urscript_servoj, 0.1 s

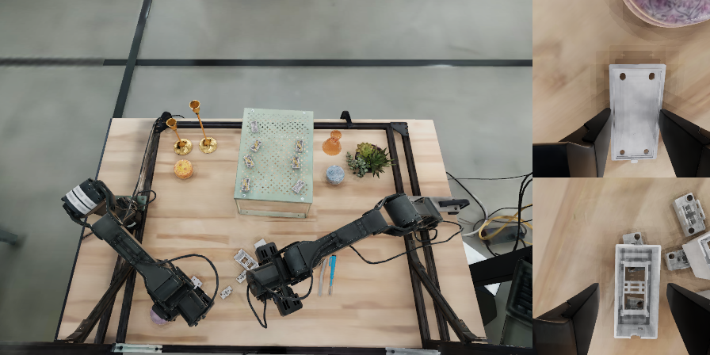R joints 24 131 107 -50 0 0, -199 6 57, -11 26 -96, 92 40 1, 49. L joints -46 106 62 -49 0 83, -214 247 22, 3 1 -100, 62 78 3, 34. Camera -310 10 1022, 42 1 -91, 1 -100 -1
servoj([0.4111, 2.2902, 1.8662, -0.8736, -0.0033, -0.0079]) # right
rq_move(99) # right
servoj([-0.8009, 1.8500, 1.0859, -0.8511, -0.0008, 1.4456]) # left
rq_move(146) # left

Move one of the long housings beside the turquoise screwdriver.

servoj([0.4099, 2.2877, 1.8557, -0.8663, -0.0022, -0.0018]) # right
rq_move(96) # right
rq_move(255) # left
